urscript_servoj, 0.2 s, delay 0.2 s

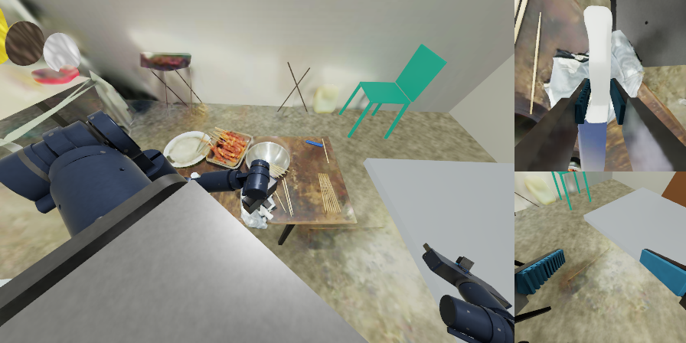R joints 112 -91 72 77 -10 -51 -158, 647 -398 136, 76 2 -65, 2 -100 -1, 92. L joints -93 -89 145 -110 -5 109 37, 370 240 77, 0 -4 -100, -100 6 0, 23. Torso joints 529. Base. Head 41 55. Camera 133 54 809, 42 37 -83, 66 -75 0
servoj([1.9582, -1.5864, 1.2601, 1.3436, -0.1748, -0.8958, -2.7656]) # right
rq_move(1) # right
servoj([-1.6244, -1.5536, 2.5234, -1.9208, -0.0790, 1.9079, 0.6526]) # left
rq_move(191) # left
set_torso([0.529])
set_base([0.000, 0.000, 0.0000])
set_head([0.7166, 0.9685])

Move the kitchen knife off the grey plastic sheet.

servoj([-1.4671, -1.2157, 2.3676, -2.2113, -0.2832, 1.8223, 0.9694]) # left
rq_move(231) # left
set_base([0.000, 0.000, -0.0016])
